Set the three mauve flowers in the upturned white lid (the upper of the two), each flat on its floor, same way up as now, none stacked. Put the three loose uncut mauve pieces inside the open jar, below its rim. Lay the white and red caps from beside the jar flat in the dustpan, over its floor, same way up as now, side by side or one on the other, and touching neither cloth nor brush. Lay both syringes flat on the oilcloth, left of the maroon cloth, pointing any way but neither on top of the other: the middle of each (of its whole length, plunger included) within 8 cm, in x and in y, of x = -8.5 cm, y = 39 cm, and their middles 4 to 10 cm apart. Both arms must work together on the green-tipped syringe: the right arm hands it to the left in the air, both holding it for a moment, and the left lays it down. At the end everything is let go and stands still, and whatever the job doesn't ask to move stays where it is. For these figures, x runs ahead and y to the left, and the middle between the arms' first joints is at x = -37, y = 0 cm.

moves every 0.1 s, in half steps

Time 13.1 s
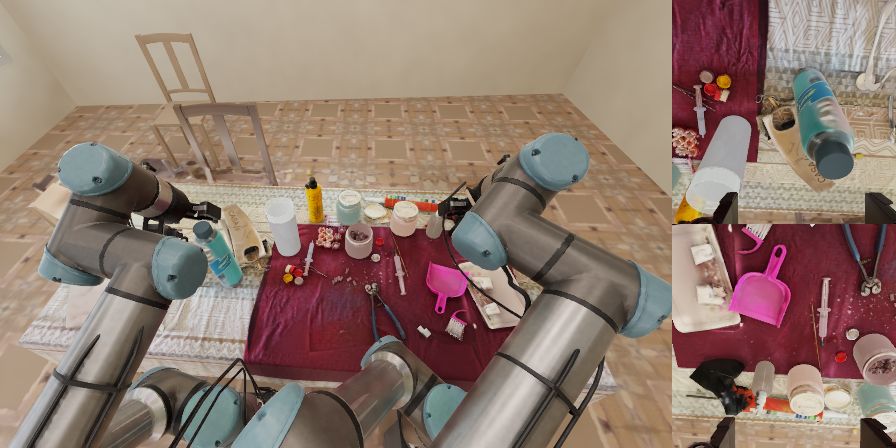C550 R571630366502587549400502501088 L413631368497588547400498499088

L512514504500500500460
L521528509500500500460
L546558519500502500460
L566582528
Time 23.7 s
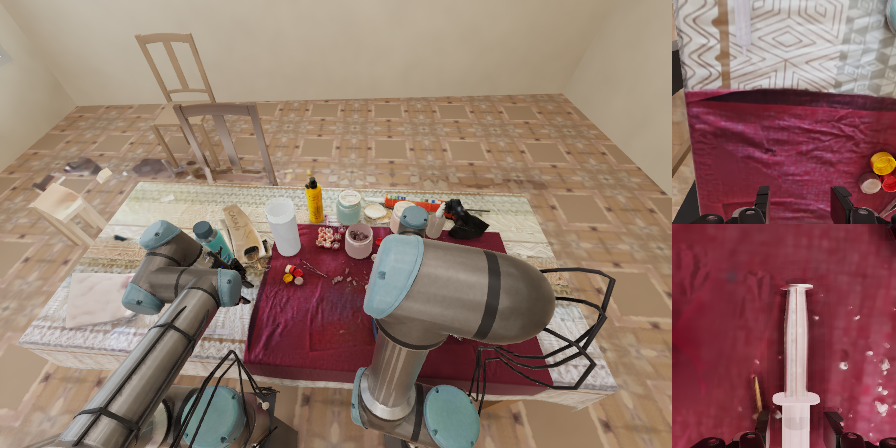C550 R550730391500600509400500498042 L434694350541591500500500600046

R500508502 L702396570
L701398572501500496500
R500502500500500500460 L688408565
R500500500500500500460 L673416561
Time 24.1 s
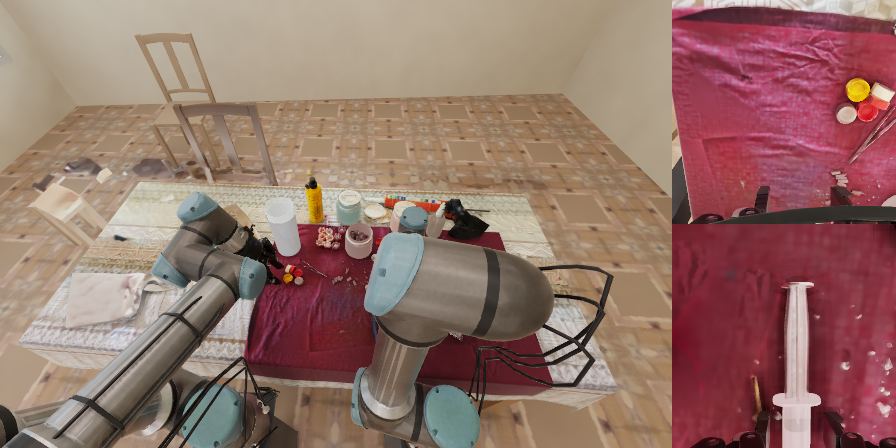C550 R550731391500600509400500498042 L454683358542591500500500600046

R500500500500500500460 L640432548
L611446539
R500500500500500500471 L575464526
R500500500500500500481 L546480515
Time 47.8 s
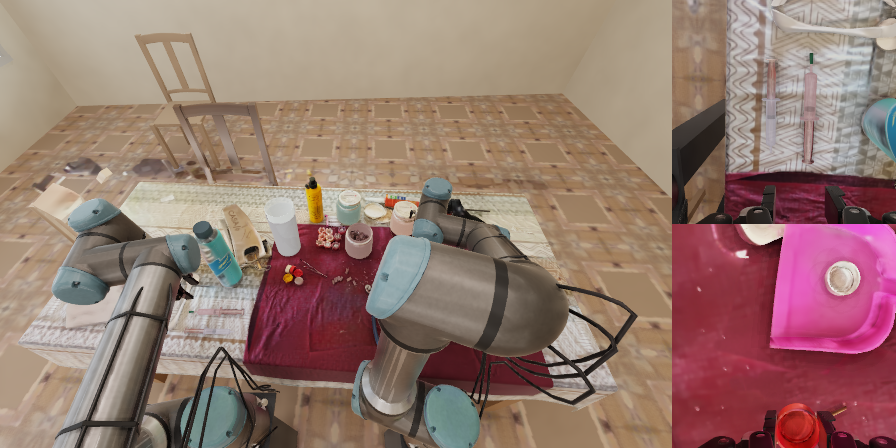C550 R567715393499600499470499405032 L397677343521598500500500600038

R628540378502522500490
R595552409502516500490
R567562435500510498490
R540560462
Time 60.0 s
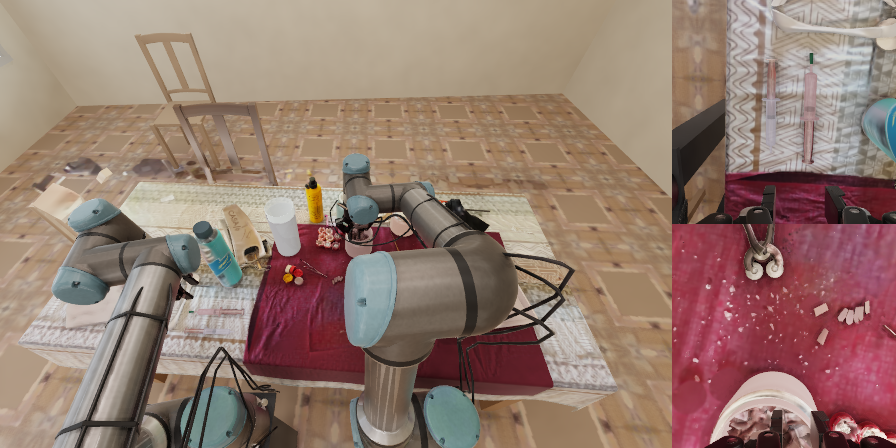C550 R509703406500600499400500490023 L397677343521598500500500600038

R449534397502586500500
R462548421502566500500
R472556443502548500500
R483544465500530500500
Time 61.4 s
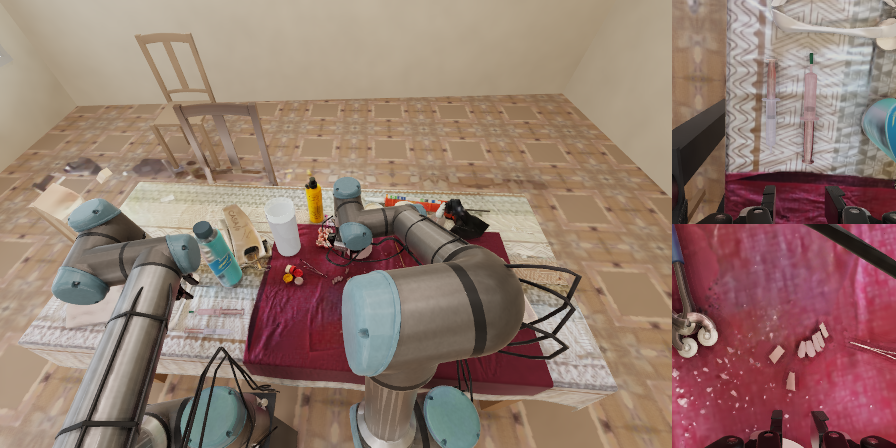C550 R503711393500600500404500527023 L397677343521598500500500600038

R498562486
R497586479
R497592479
R497592481
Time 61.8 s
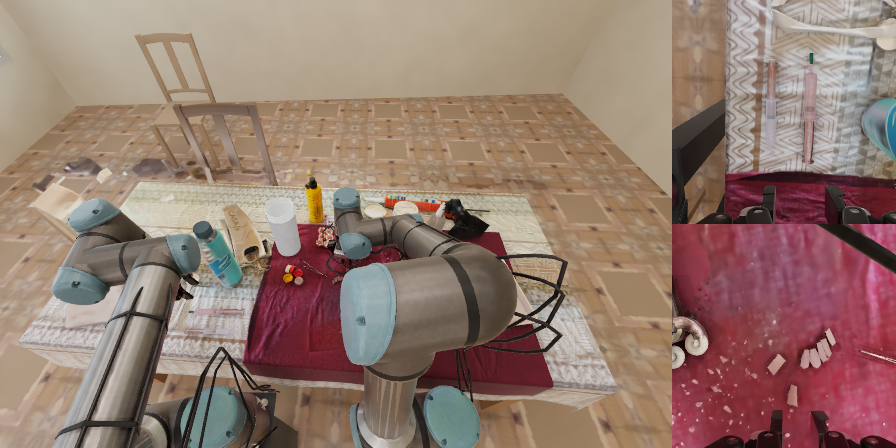C550 R503720391500600500404500527023 L397677343521598500500500600038

R498578486
R497564491
R499548496
R500536498
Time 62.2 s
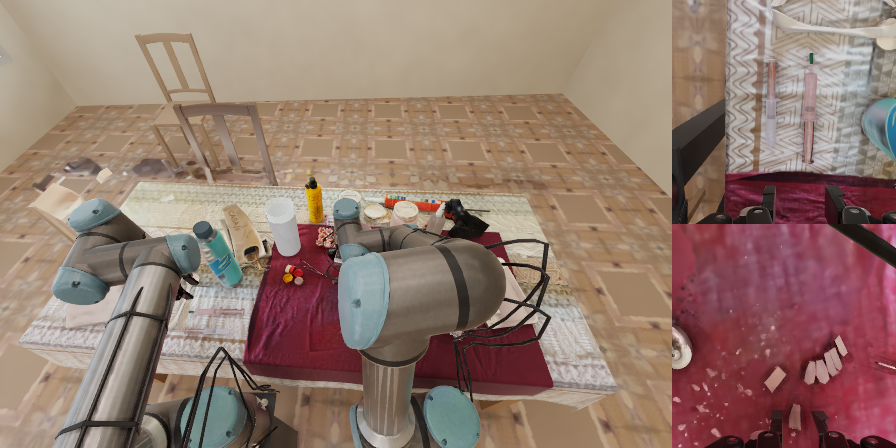C550 R503728390500600500404500527023 L397677343521598500500500600038

R500524498
R500514500
R500508500500500500477
R500504500500500500477
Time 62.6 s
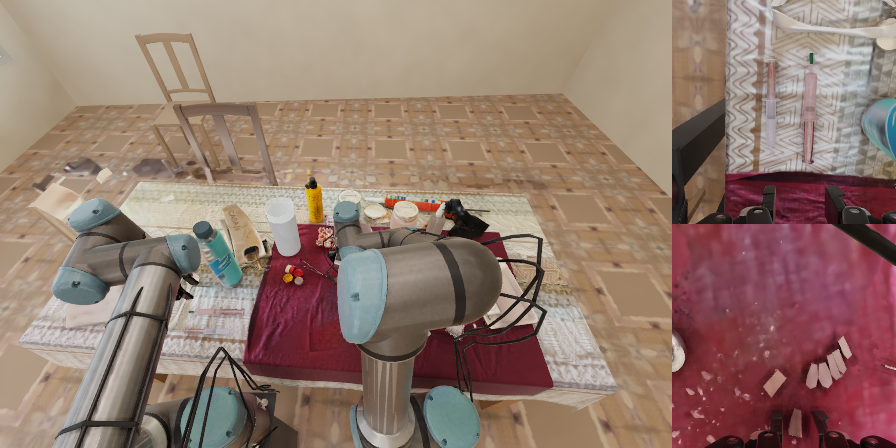C550 R503730390500600500404500527023 L397677343521598500500500600038

R500502500500500500477
hold
R500500500500500500489
R500500500500500500492
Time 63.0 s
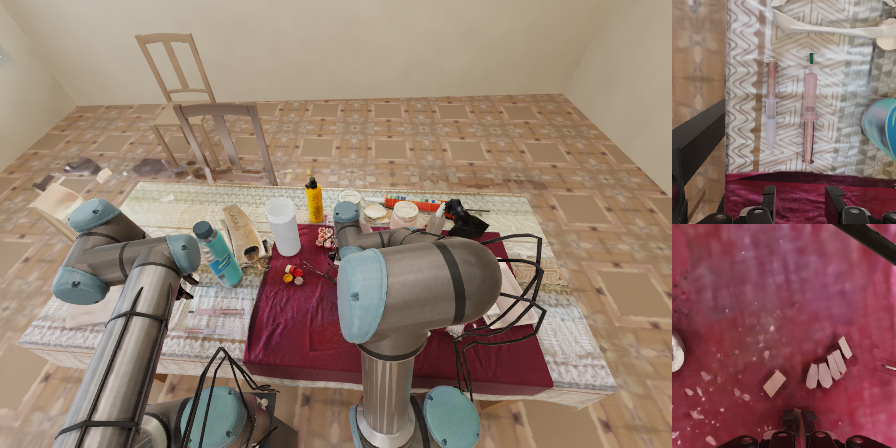C550 R503731390500600500404500527008 L397677343521598500500500600038

R500500500500500500492
R500484500500500500492
R500468500
R503432505
R504398513
R510376526
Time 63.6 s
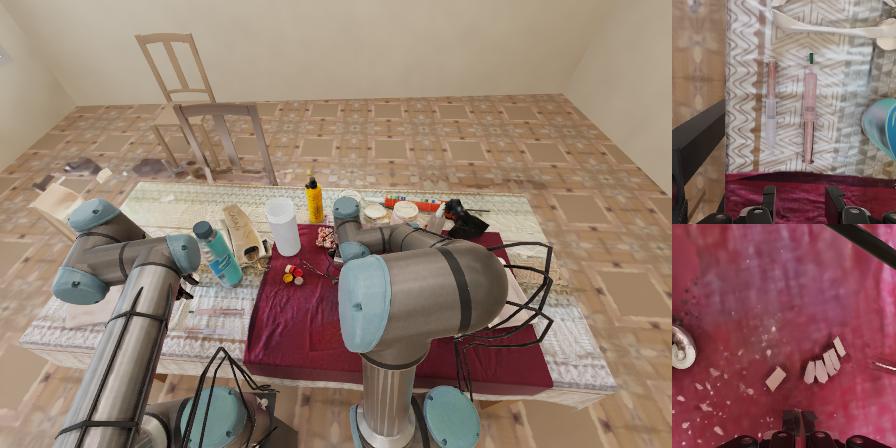C550 R503726390500600499404500527008 L397677343521598500500500600038

R515362537
R522364552
R529372563
R535394576
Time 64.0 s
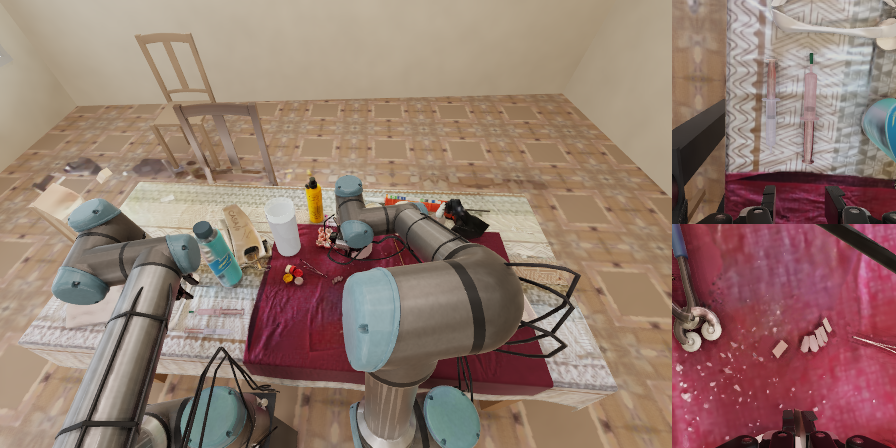C550 R505709396500600499404500527008 L397677343521598500500500600038

R540412583
R543442592
R546466596
R545498592
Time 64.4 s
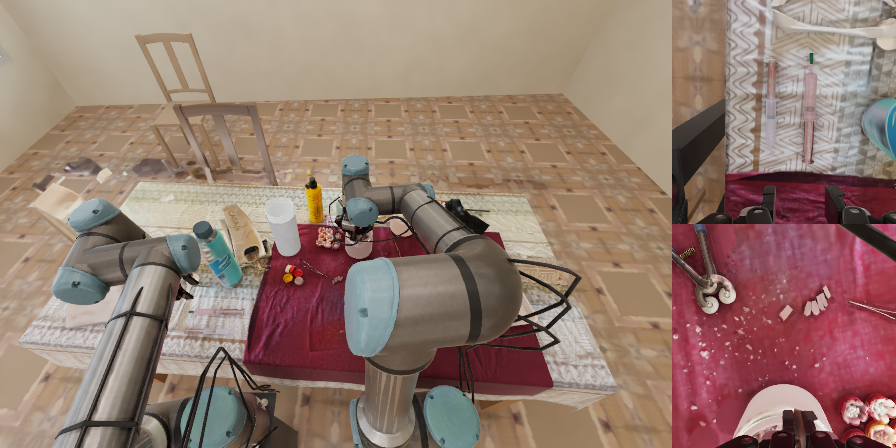C550 R510701406500600500404500527008 L397677343521598500500500600038

R543520588
R532540566
R521552546
R512552528
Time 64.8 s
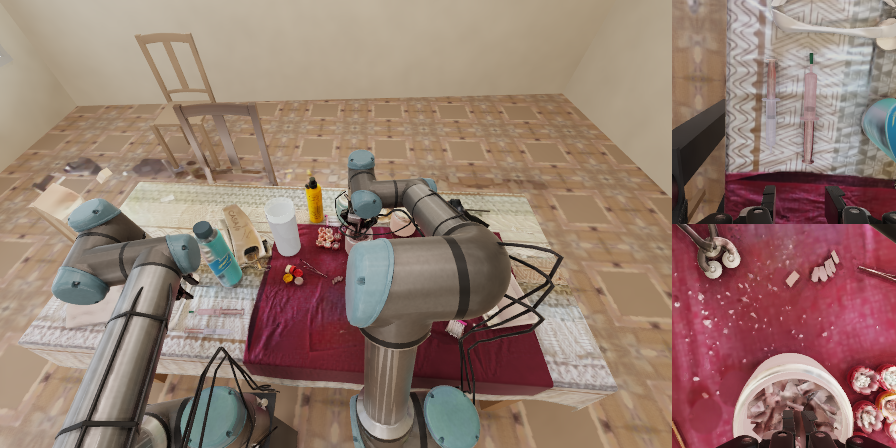C550 R514705415500600500404500527008 L397677343521598500500500600038

R508548515
R505540507
R504532503
R502522500
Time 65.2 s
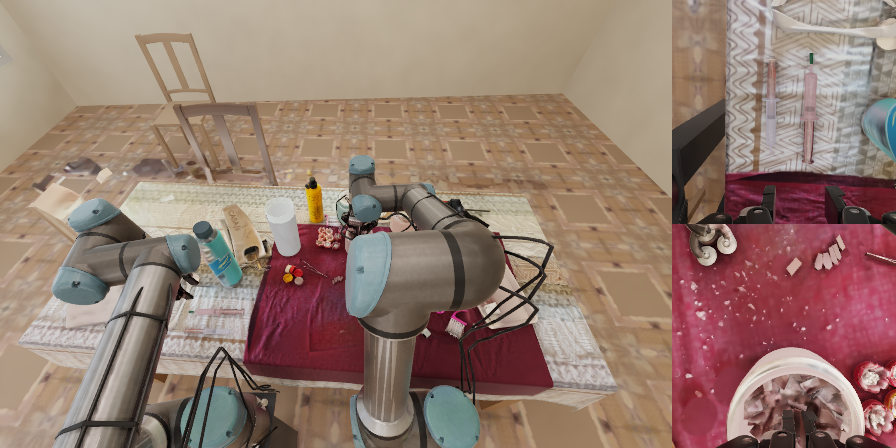C550 R515710416500600500404500527008 L397677343521598500500500600038

R502514500
R502506500500500500514
R502504500500500500511
R502502500500500500511
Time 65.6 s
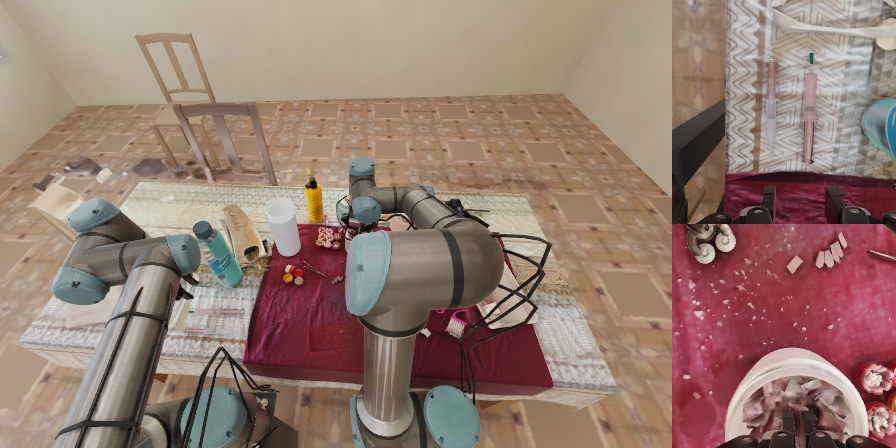C550 R515711416500600500404500527011 L397677343521598500500500600038

R500500500500500500511
R500500500500500500505
hold
hold
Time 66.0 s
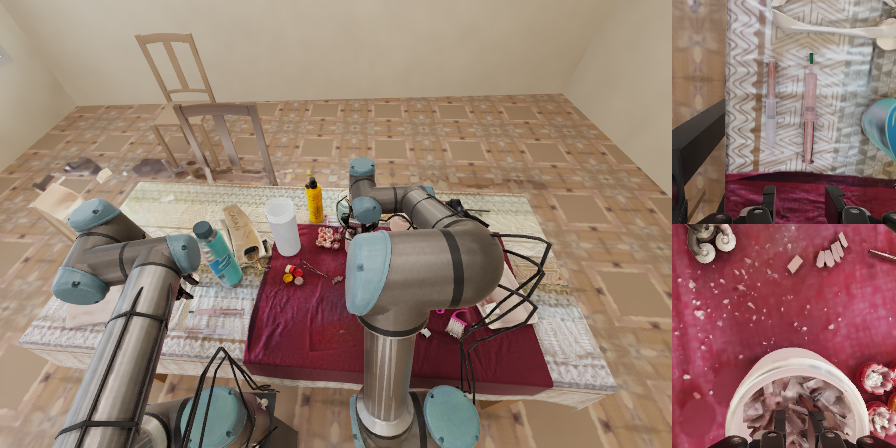C550 R515712416500600500404500527019 L397677343521598500500500600038

hold
hold
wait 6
R500482500
R500466502
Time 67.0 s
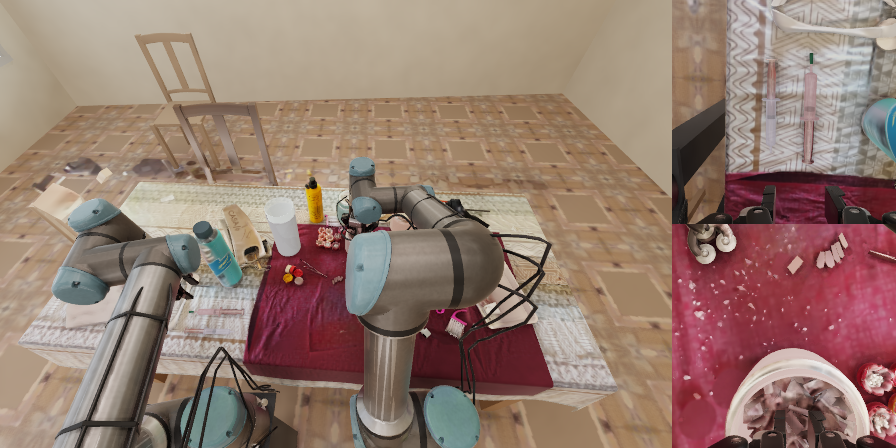C550 R515711416500600499404500527019 L397677343521598500500500600038

R497448493500480500500
R494436485502460500500
R489442468502432500500
R483452453502412500500
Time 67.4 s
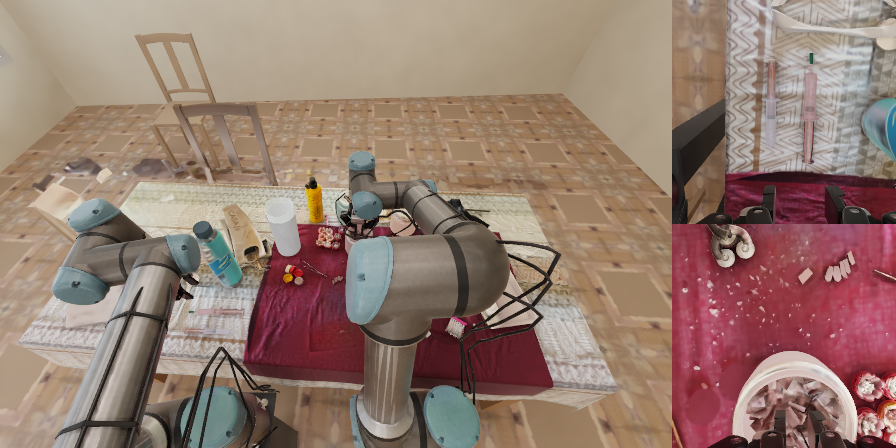C550 R514705414500600500401500512019 L397677343521598500500500600038

R480466444500398500500
R477480438500390500500
R477488438500386500500
R479494438500384500500
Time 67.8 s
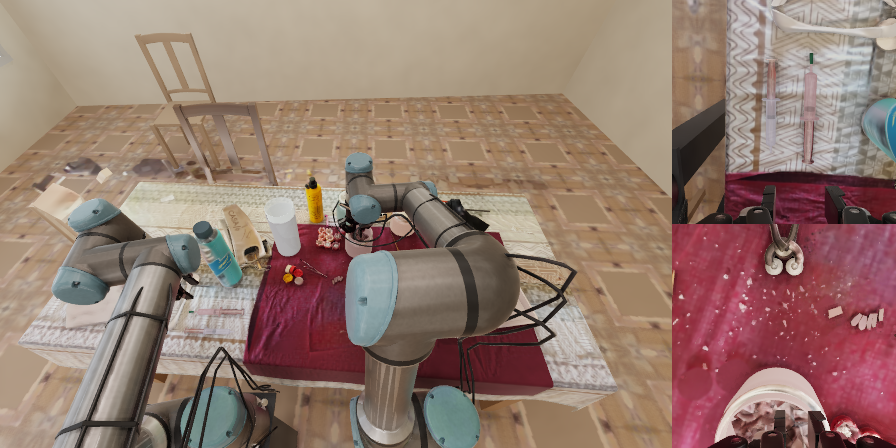C550 R512702407500600500405500469019 L397677343521598500500500600038

R479498440500382500500
R479500442500382500500
R481502442500382500500
R480504444500382500500
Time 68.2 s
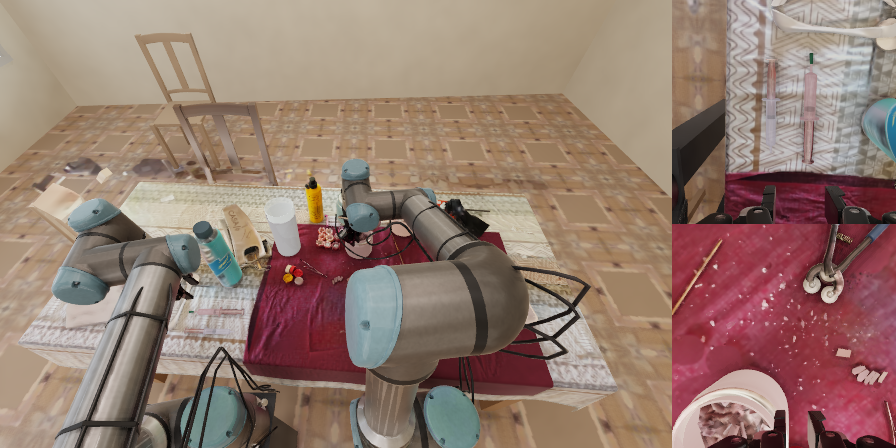C550 R509702400500600500431500427019 L397677343521598500500500600038

R480506444500382500500
R480508444502382500500
R479510442502382500500
R479510442502382500500
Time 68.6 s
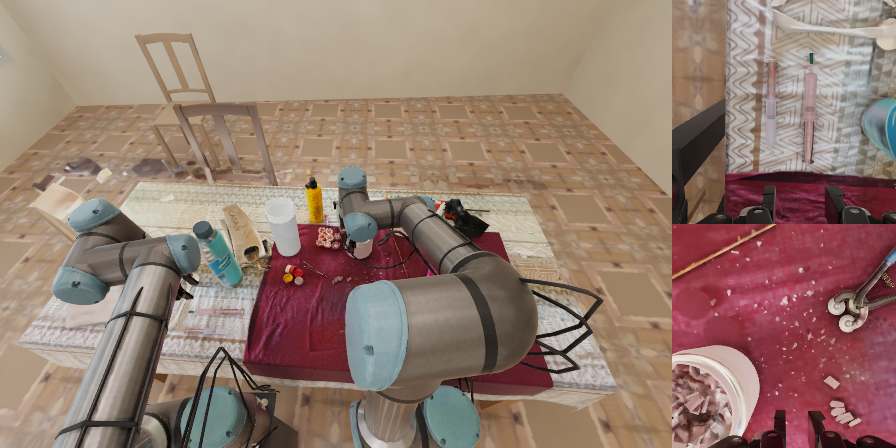C550 R507703393500600500474500403019 L397677343521598500500500600038

R479514440500382500500
R477516438500382500500
R476522436500384500500
R476530432500386500500
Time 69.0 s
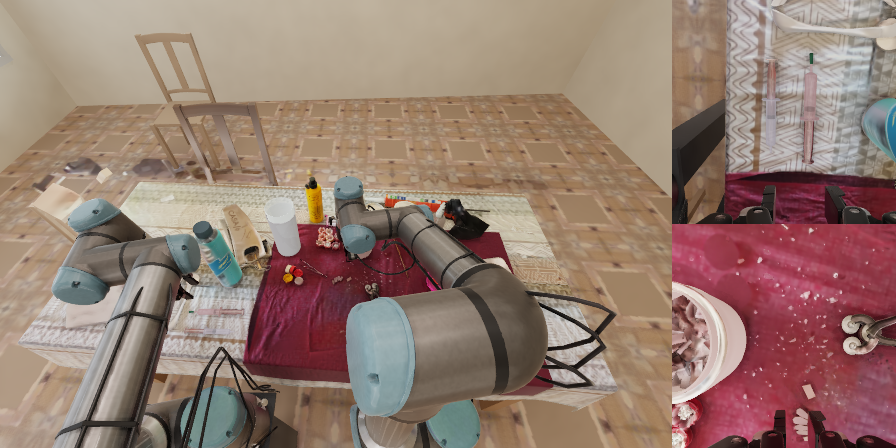C550 R505705387500600500517500401019 L397677343521598500500500600038

R480538444500408500500
R484544457500428500500
R490534474500454500500
R494524485500472500500
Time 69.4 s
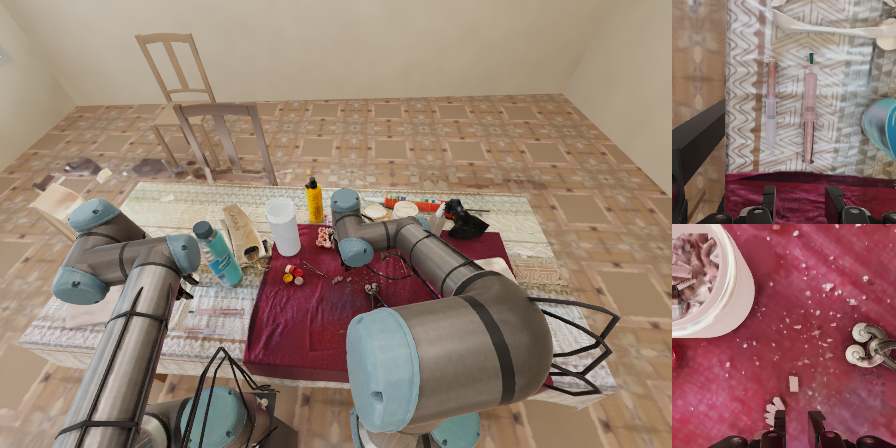C550 R502709380500600500553500415019 L397677343521598500500500600038

R497514491500486500500
R499508496500492500500
R500504498
hold
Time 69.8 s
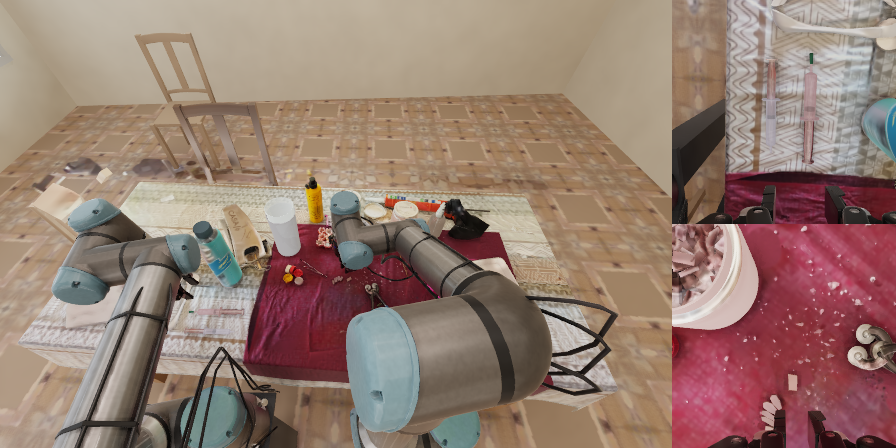C550 R502711380500600500557500418019 L397677343521598500500500600038

hold
hold
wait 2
R502516502
R505534505
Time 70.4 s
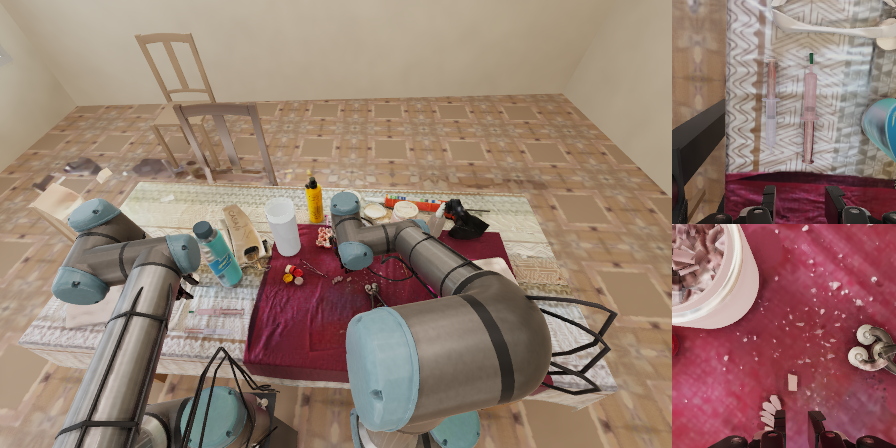C550 R502711380500600500558500418019 L397677343521598500500500600038

R511564508
R517588511
R517594511
R515592510
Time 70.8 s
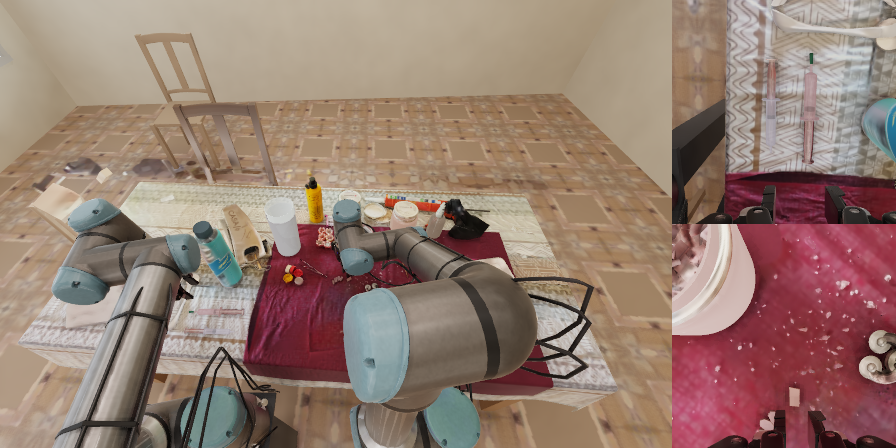C550 R503720381500600500558500418019 L397677343521598500500500600038

R511576506
R508562503
R504548503
R502536500
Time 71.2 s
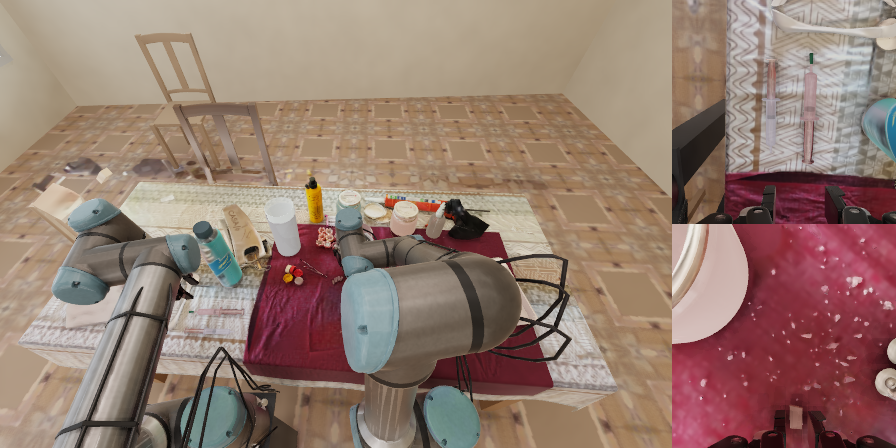C550 R504728381500600500558500418019 L397677343521598500500500600038

R502524500
R502514500
R502508500500502500481
R500504500500502500481
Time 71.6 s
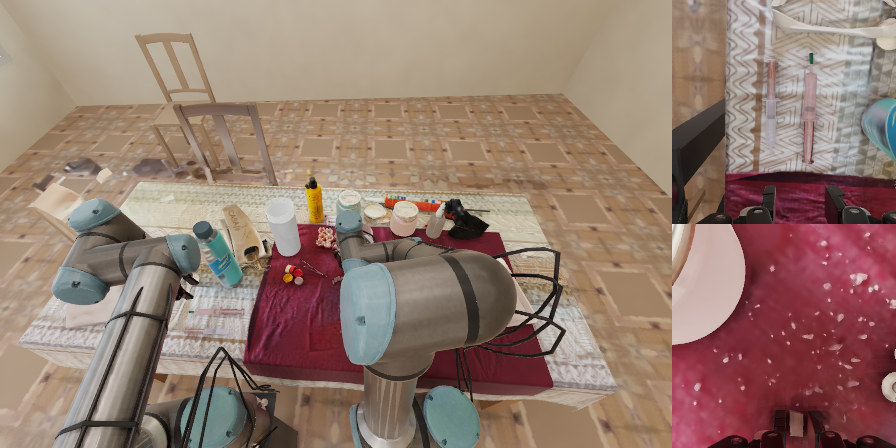C550 R505731381500600500557500418019 L397677343521598500500500600038

R500502500500502500481
hold
R500500500500502500492
R500500500500500500492
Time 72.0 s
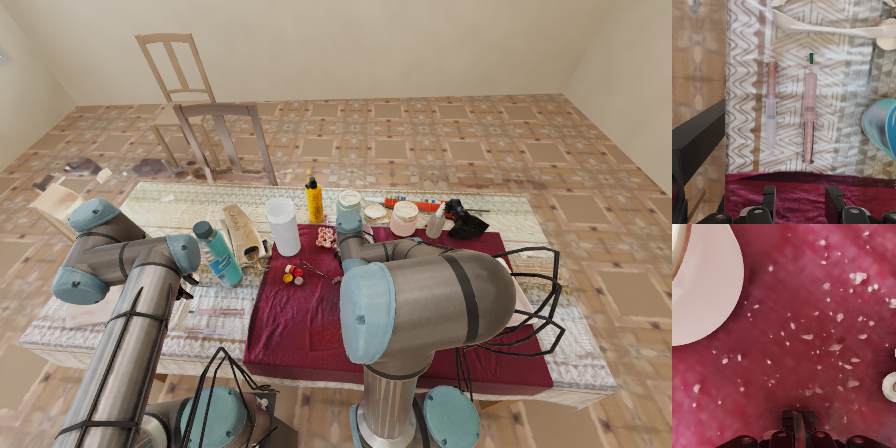C550 R505731381500600500557500418009 L397677343521598500500500600038

R500482500500500500492
R500466500
R504432511
R506400525
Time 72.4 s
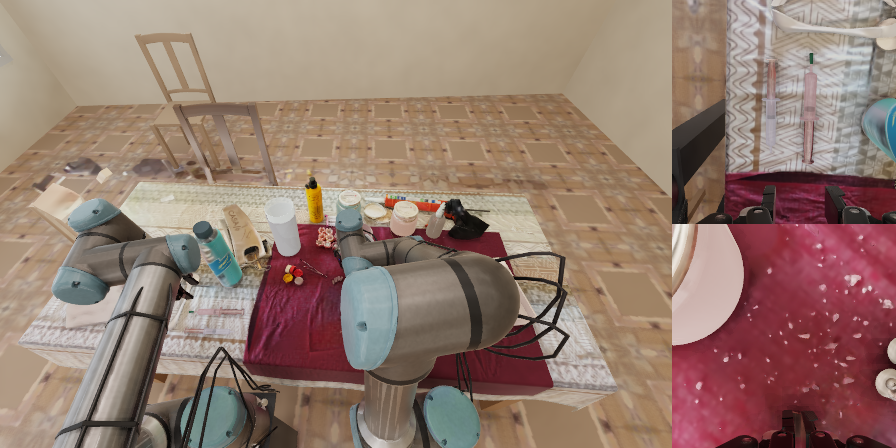C550 R505728381500600499557499418009 L397677343521598500500500600038

R513380545
R519368562
R524372579
R528378591
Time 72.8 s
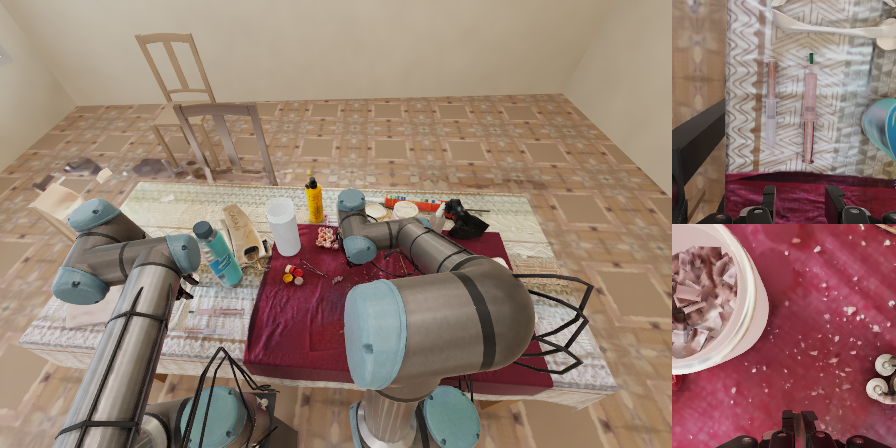C550 R506715387500600499557499418009 L397677343521598500500500600038

R531396604
R532412610
R533440616
R534460621
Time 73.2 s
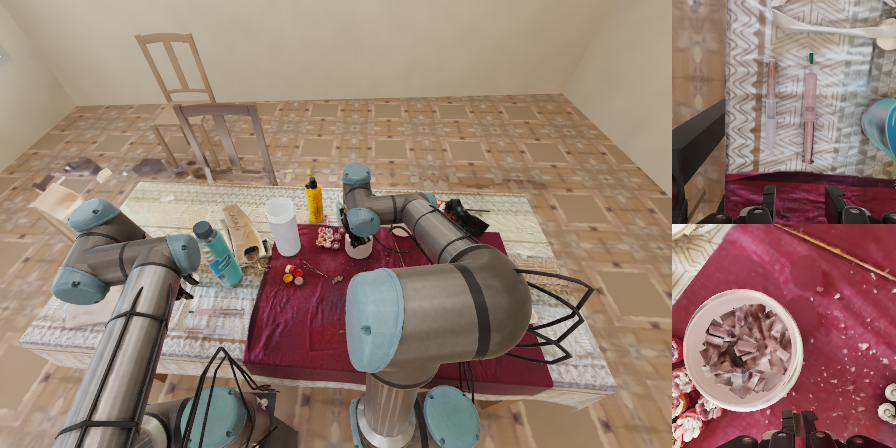C550 R510703401500600500557500418009 L397677343521598500500500600038

R531488612
R531510604
R523532576
R514546553
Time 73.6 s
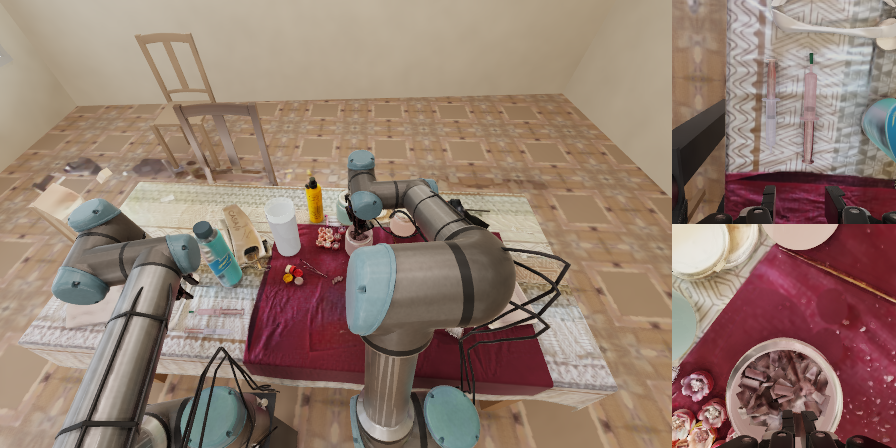C550 R514703413500600499557499418009 L397677343521598500500500600038

R509548532
R503546517
R503538509
R502534502
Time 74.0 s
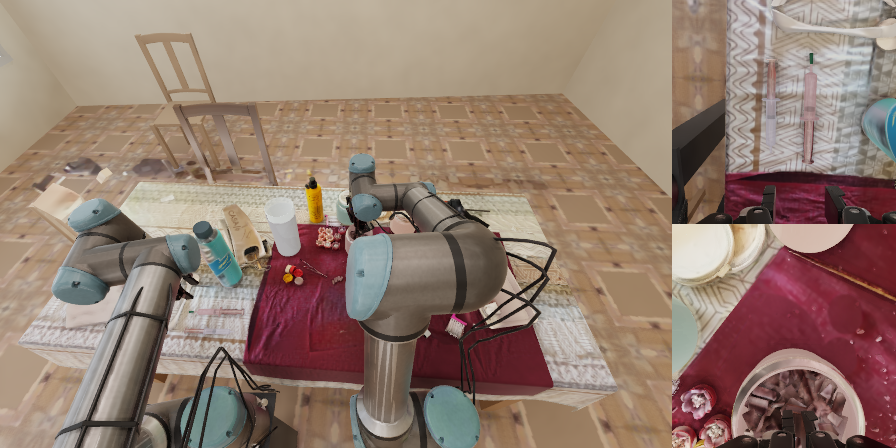C550 R515709416500600500557500418009 L397677343521598500500500600038

R500522502
R500514500
R500508500500500500514
R500504500500500500511
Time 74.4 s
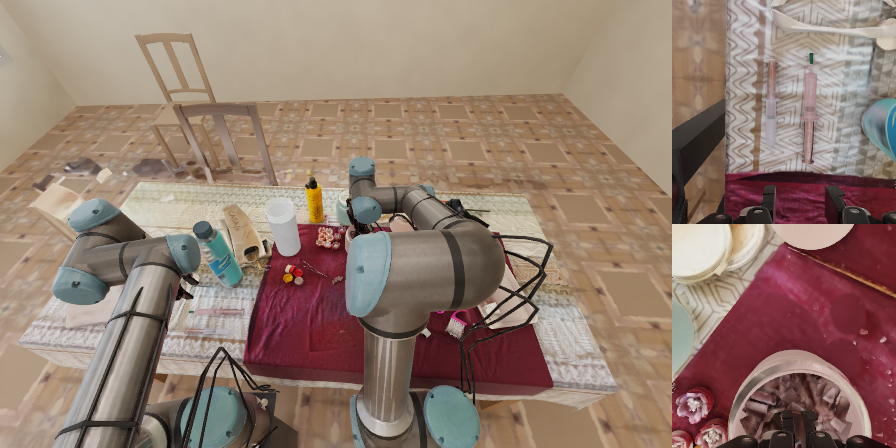C550 R515711416500600500557500418009 L397677343521598500500500600038

R500502500500500500511
R500500500500500500511
R500500500500500500505
hold
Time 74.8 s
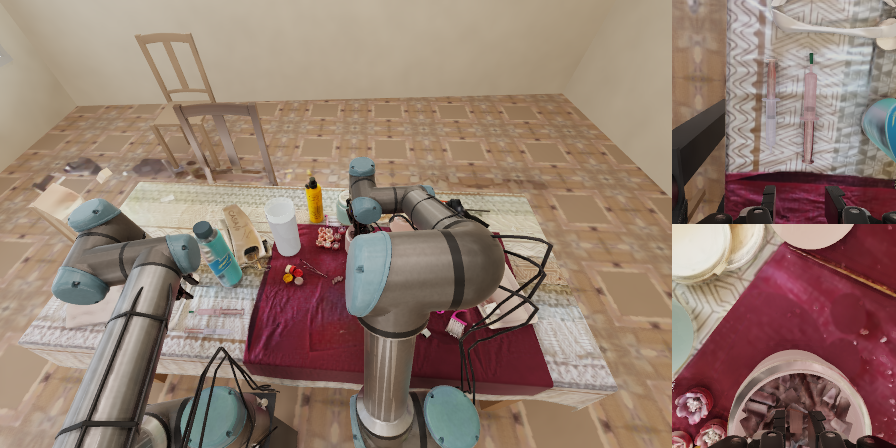C550 R515711416500600500556500417020 L397677343521598500500500600038

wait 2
R500480500500502500500
R500460500500504500500
R494430501500524498523
R487402504501544496523
R471388506501570492523
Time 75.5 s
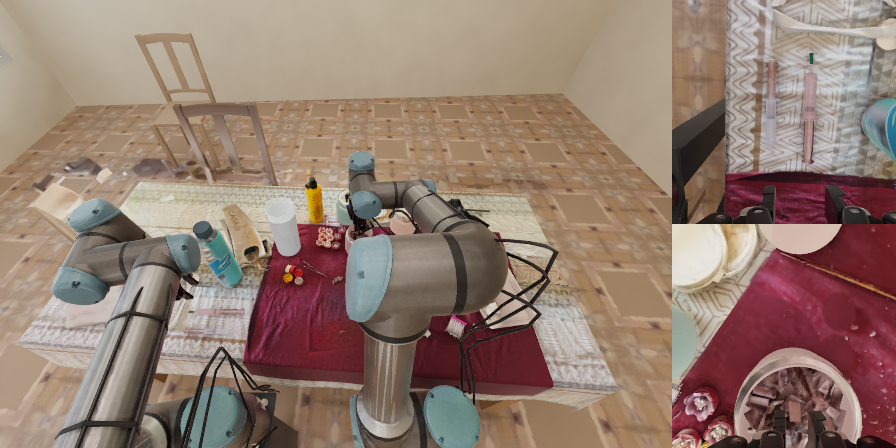C550 R514705416501600499549499413026 L397677343521598500500500600038

R457384505500590490523
R438394509500604488511
R421406512500614488500
R408432516500618486500
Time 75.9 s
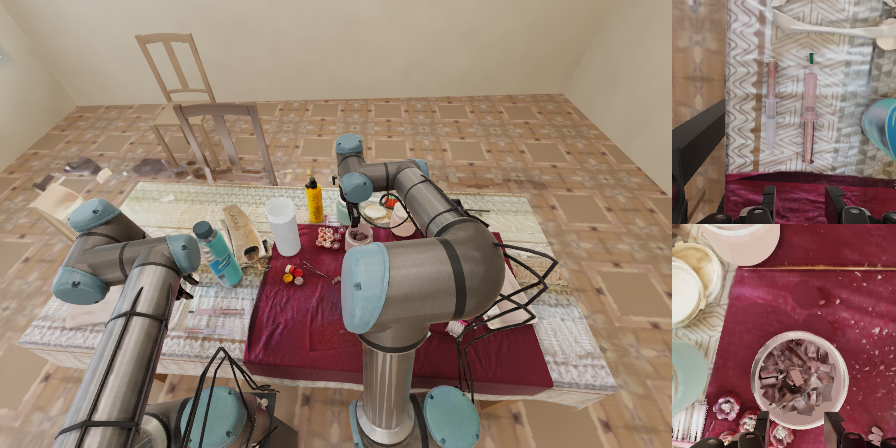C550 R508692417505600498510497401043 L397677343521598500500500600038

R398456521500620486500
R397488523500616486500
R399514523500612488500
R416546519500602488500
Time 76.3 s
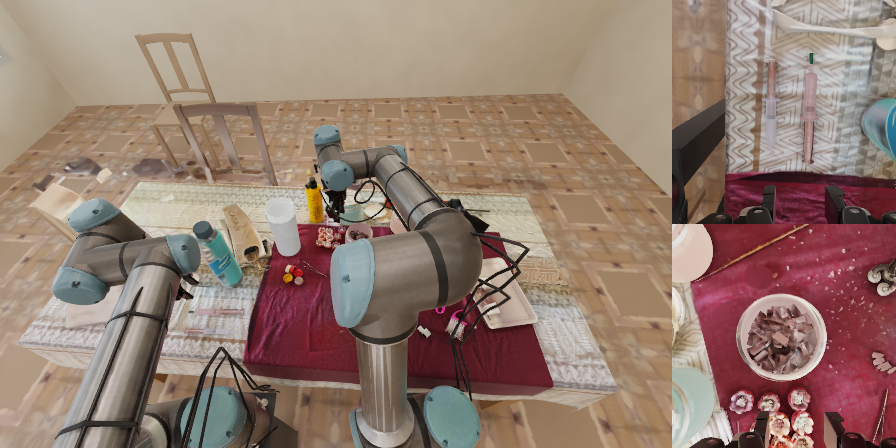C550 R496690419509599494462498408043 L397677343521598500500500600038

R433570514500592490500
R456578507499572492500
R475580502499554494500
R486558502501534496500
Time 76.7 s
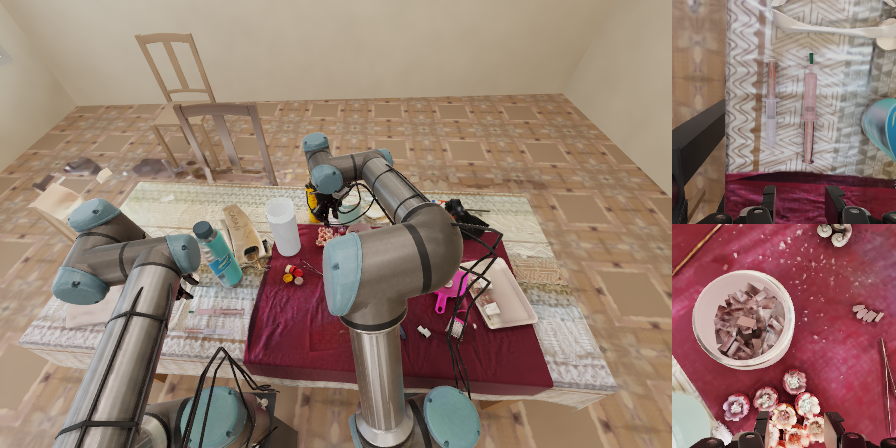C550 R490698421510599491434500425043 L397677343521598500500500600038

R494540499500520498500
R496524499500510498500
R498512500
R498506500
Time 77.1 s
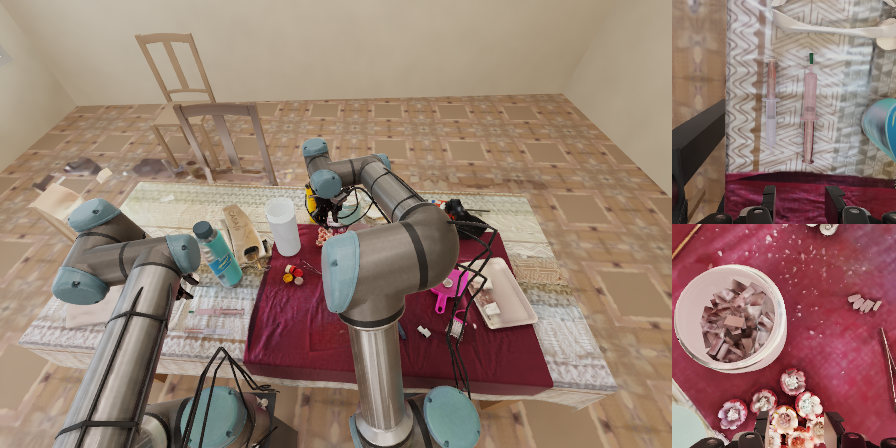C550 R489702421510599490430500429043 L397677343521598500500500600038

hold
hold
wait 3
R503514496
R505528493
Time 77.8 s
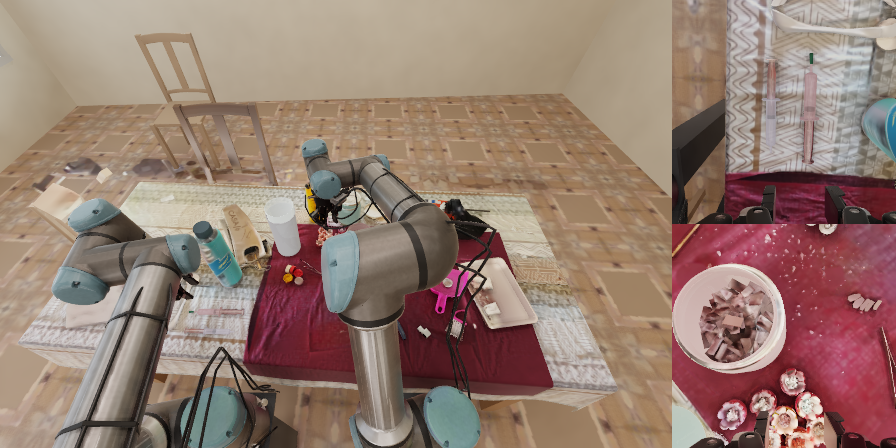C550 R489703420510599490429501429043 L397677343521598500500500600038

R512560488
R517586480
R521604479
R524612477
